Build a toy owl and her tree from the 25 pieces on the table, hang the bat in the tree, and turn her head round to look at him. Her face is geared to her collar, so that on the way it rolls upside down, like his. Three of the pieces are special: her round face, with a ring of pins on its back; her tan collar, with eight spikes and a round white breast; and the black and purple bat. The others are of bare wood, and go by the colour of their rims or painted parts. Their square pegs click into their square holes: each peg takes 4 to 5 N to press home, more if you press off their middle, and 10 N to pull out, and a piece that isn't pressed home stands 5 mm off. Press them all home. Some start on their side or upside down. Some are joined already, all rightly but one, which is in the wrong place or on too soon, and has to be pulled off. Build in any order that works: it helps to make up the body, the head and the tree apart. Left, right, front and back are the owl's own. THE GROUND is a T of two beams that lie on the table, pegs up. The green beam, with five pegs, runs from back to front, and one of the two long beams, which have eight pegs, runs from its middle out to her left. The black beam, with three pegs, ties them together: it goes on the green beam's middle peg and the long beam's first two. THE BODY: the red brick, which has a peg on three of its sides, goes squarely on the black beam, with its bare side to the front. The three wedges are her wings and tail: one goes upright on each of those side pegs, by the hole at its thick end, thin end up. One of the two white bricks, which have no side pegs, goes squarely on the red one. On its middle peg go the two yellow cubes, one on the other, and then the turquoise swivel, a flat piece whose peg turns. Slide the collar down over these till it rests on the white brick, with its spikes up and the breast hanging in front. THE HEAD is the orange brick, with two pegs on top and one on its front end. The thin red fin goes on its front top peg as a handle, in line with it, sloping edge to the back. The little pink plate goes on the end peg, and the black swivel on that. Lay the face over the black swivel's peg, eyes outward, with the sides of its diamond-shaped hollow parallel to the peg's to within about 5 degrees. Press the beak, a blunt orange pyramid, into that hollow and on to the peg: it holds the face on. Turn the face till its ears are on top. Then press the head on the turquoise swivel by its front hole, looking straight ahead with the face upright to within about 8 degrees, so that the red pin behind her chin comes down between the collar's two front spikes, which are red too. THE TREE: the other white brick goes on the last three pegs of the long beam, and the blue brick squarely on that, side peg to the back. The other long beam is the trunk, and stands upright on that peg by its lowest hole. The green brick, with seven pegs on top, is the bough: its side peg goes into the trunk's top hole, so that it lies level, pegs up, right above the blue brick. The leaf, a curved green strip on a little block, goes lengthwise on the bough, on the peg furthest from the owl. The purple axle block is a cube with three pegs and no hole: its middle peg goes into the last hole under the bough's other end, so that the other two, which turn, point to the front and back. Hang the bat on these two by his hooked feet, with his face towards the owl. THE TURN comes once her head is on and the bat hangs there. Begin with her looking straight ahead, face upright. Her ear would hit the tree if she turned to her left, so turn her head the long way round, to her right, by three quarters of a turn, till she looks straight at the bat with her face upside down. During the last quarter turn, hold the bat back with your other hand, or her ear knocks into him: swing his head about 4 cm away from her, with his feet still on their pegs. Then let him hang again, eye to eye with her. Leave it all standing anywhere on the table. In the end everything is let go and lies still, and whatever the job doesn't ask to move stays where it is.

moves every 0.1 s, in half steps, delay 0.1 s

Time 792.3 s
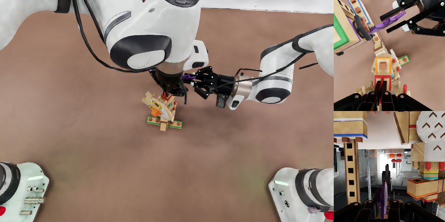C568 R518647347402501519481502402020e606538287 L501638326499600501576502435006e395536281

L505500498499584497494
L505500498499584497494
L505500498499584497494
L504500497497584496494
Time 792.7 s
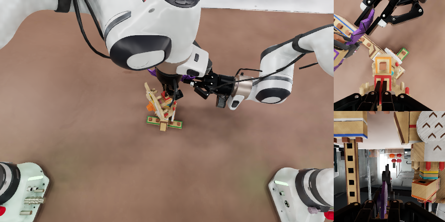C568 R518647347402501519481502402020e606538287 L501638326499600502545502411006e395537281

L504500497497576496494
L504500497497566496494
L504500497499550497494
L504500497499540497494
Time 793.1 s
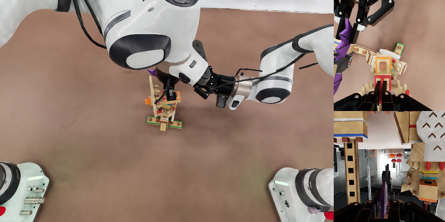C568 R518647347402501519481502402020e606538287 L501638326499600501512501401006e395537282

L504500497499526497494
L504500497499518497494
L504500497497512496494
L504500497497510496494
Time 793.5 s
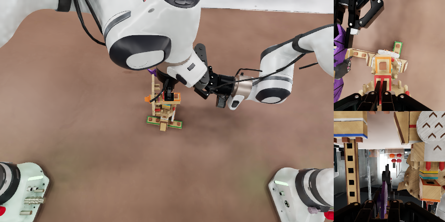C568 R518647347402501519481502402020e606538287 L501638326499600501501501400006e395537282

L504500497497508496494
L504500497497508496494
L504500497499506497494
hold
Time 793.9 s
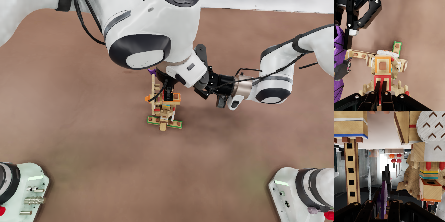C568 R518647347402501519481502402020e606538287 L501638326499600501499501400006e394537283

hold
hold
R499500502500500500479
R499500502500500500479
